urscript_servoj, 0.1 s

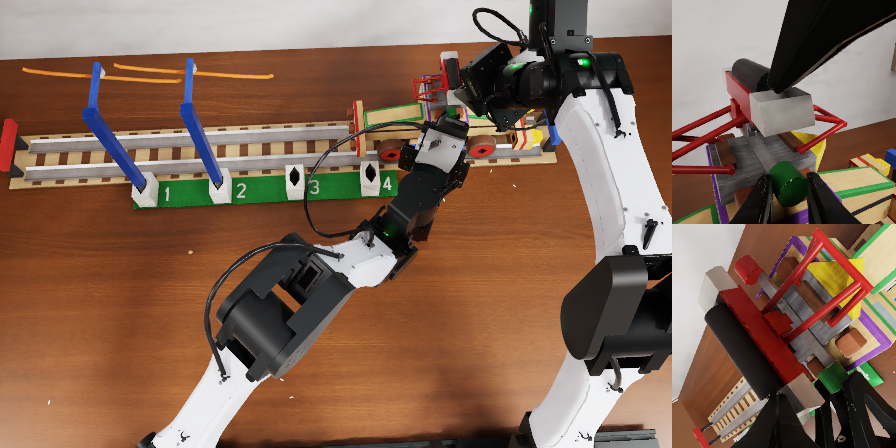R joints 1 114 108 -51 -23 58, 504 -180 217, 50 40 -77, -59 -49 -64, 0. L joints -47 139 85 57 -23 2, 490 -170 161, 91 -40 5, -40 -91 1, 18. Camera 29 22 899, 37 -1 -93, -4 -100 0
servoj([0.0115, 1.9846, 1.8822, -0.8882, -0.4035, 1.0041]) # right
rq_move(255) # right
servoj([-0.8140, 2.4286, 1.4897, 1.0017, -0.3979, 0.0290]) # left
rq_move(205) # left

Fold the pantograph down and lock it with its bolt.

servoj([0.0142, 2.0268, 1.8592, -0.8890, -0.3902, 1.0065]) # right
rq_move(222) # left
